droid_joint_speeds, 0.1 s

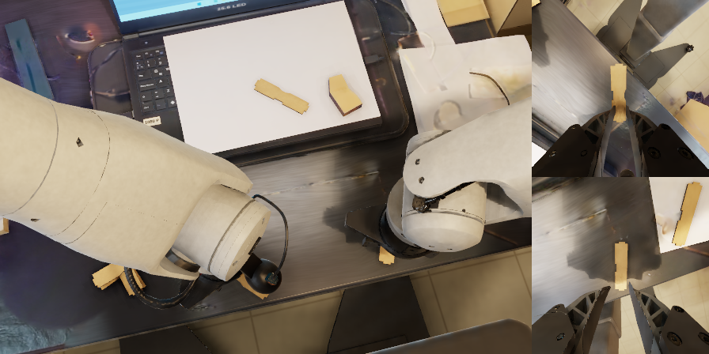R joints -167 41 125 -131 166 -16 -51, 221 -167 39, 0 0 -100, -39 -92 0, 35. L joints 155 80 -123 -124 -48 28 -19, 238 60 59, 0 -1 -100, -69 72 -1, 20. Camera 102 39 817, 31 -7 -95, -23 -97 0

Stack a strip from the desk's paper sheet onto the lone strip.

[-0.14, 0.08, 0.00, 0.09, -0.05, -0.07, 0.10, 0.56, 0.03, 0.25, -0.04, 0.11, 0.23, -0.15, -0.15, 0.83]
